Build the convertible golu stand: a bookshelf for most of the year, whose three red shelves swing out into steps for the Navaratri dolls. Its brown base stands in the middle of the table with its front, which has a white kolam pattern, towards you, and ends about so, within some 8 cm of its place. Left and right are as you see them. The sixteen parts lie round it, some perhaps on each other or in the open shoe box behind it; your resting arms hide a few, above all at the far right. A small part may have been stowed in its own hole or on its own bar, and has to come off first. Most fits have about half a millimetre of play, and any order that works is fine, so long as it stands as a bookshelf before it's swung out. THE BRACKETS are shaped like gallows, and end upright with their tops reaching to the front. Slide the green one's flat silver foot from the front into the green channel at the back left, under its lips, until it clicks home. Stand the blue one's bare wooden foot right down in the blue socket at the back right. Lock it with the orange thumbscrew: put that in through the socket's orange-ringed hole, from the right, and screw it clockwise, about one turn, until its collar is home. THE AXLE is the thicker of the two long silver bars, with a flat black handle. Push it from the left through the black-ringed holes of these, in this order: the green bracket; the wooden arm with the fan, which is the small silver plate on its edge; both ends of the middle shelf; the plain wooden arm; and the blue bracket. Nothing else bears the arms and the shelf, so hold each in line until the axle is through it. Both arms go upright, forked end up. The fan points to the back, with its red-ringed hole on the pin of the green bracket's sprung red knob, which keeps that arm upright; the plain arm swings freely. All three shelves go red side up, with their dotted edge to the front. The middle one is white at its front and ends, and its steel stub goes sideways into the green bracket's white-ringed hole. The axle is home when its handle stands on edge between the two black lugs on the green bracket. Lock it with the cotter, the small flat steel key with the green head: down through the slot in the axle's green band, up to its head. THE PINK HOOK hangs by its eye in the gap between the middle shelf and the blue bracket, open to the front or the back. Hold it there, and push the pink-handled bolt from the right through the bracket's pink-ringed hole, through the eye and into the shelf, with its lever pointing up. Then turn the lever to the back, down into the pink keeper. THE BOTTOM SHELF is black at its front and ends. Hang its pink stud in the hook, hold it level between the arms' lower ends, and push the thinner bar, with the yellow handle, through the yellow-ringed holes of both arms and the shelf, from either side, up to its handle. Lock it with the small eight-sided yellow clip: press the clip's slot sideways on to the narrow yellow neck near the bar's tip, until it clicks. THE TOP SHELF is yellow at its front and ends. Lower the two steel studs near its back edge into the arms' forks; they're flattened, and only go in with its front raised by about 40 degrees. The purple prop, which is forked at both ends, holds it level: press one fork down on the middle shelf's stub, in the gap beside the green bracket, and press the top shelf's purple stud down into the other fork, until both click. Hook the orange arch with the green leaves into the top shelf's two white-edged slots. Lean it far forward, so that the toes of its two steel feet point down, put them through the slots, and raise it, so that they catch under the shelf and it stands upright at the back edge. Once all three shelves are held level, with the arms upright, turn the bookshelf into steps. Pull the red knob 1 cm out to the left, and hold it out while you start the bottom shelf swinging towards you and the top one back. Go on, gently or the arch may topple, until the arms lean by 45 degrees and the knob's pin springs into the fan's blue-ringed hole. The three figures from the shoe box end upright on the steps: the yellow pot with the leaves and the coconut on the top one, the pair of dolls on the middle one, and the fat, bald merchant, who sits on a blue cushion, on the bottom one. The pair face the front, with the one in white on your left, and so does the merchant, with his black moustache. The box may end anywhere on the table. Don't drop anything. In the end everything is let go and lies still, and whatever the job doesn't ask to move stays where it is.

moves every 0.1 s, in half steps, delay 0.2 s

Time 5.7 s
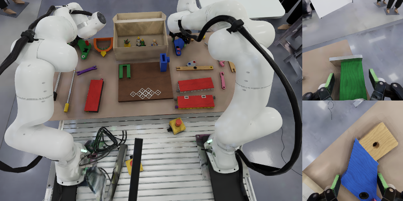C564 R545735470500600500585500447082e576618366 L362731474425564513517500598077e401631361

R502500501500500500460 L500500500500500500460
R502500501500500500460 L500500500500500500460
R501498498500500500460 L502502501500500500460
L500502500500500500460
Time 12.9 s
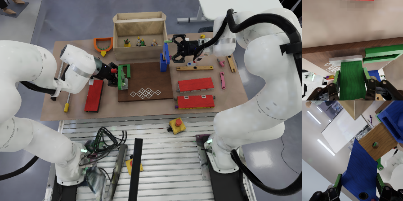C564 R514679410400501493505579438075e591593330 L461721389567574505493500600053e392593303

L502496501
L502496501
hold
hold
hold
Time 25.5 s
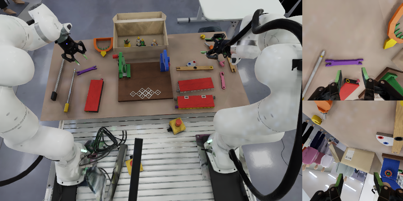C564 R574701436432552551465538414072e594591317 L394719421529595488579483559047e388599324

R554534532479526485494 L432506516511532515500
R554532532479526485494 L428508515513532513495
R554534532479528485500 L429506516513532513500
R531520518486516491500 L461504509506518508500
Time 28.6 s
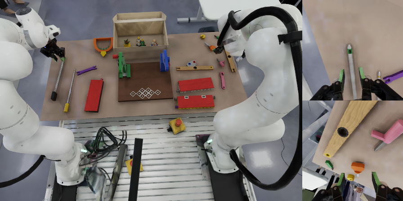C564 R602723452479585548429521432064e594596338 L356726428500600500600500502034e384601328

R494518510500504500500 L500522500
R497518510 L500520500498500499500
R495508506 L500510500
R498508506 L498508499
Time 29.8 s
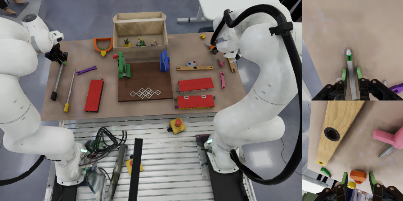C564 R600730456481584550426521436047e594601347 L357734428500600499600500502018e385603333

R500500500499500502461 L498500499500500500488
R501500498500500500462 L500500500500500500488
R498500499500500500462 L500500500500500500488
hold
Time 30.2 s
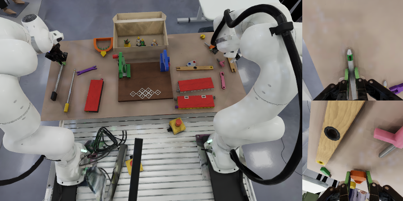C564 R600730456480584550426521436039e594601347 L357734428500600499600500502012e385603333

hold
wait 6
R492460494501496498490 L508458491500504500490
R483420489501492498490 L514416483500510500490
R461426472504482498490 L534418466500520500490
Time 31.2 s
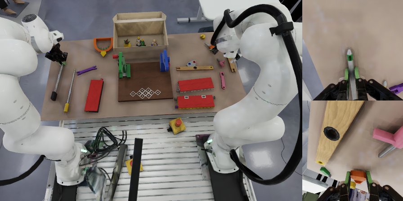C564 R600730456480584550426521436039e594600345 L357734428500600499600500501012e385603331

R447468458505476497490 L547456453500526500490
R457504467504480495490 L545498462500522500490
R455494476507480495490 L544488466501522498490
R448486469507474495490 L542474462501528498490
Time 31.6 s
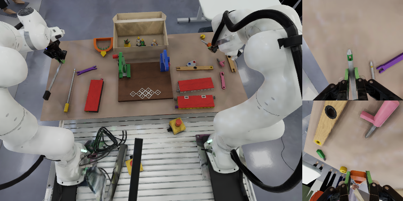C564 R592719450476583550436525427039e592595334 L364722421500600499599500487012e385597319

R453492469505480497490 L542480462501522498490
R455490470505480497490 L542484462501522498490
R448490469509474495490 L543484461500528500490
R452490470507480498490 L544482463500524500490
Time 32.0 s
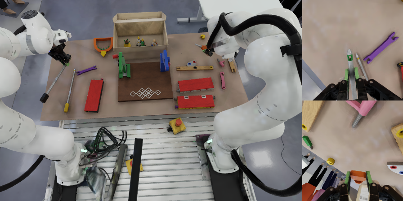C564 R582717445471582549449530419039e590593328 L372718414501600500595499470012e385595310

R455490470505480497490 L542480462500522500490
R450490469507474495490 L543482461501526498490
R452492470505480497490 L544484463501522498490
R453488469505480497490 L543480461501522498490
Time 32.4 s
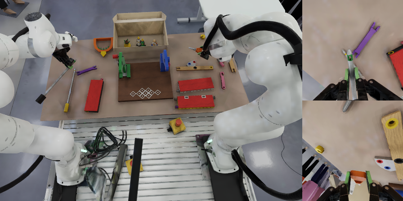C564 R572716438466581547464535414039e589592323 L381715407500600500588500453012e385593301

R449492468507476495490 L542482459500528500490
R453490472505480497490 L544484463498522499490
R455490470508480496490 L541482464501522498490
R449490468507474495490 L545480465501528498490
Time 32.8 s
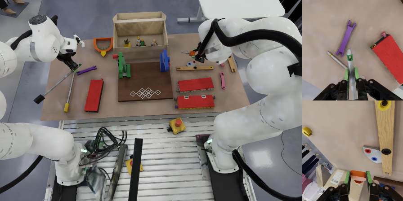C564 R561714432461580545479540411039e587591317 L390711399501600500578500438012e384593292

R452492470505480497490 L547482466501524498490
R453488472505480497490 L548480480498522499490
R450490466507476495490 L552478494498526499490
R453490472505478497490 L555478496498522499490
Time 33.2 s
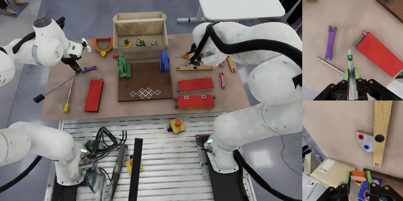C564 R551712425456580542495544410039e587590312 L399708393501600501566500425012e382593284

R480494486504492498490 L554478498498522499490
L556476502501528498490
L556476502500524497490
L554476504498522499490
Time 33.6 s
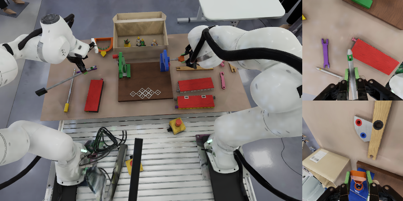C564 R545711421454579540505547412039e587590309 L409704393501600501551500414012e382593284

R497500503 L555476506498526499490
L557478506500522497490
L556480502498522499490
L547480506498524499490
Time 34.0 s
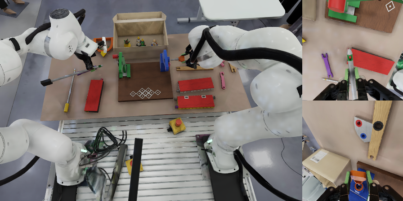C564 R545711421454579540505547412039e587590309 L421699394502600501535500406012e382593285

L556476505498522499490
L531486503498512499490
L520492501498510499490
L523490501498512499490
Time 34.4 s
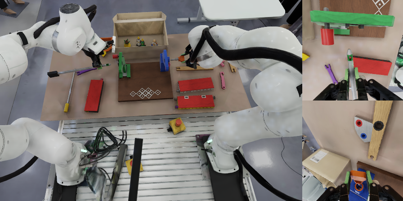C564 R545711421454579540505547412039e587590309 L431695394502600500521500402012e383593288

L530488502498512499490
L524490502500510500490
L517494501500508497490
L516494500500506497490
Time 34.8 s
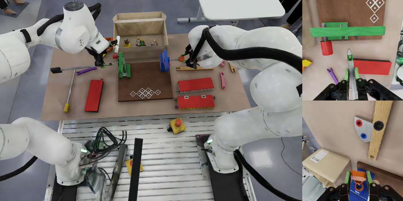C564 R545711421454579540505547412039e587590309 L435693395502600500513500401012e384593290

L516494503498506499490
L516494503500506500490
L517492501500506500490
L510494501
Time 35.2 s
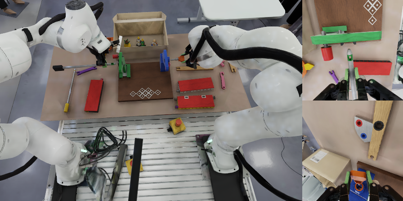C564 R545711421454579540505547412039e587590309 L438692395503600500509500400012e384593290

L503498500
hold
hold
hold
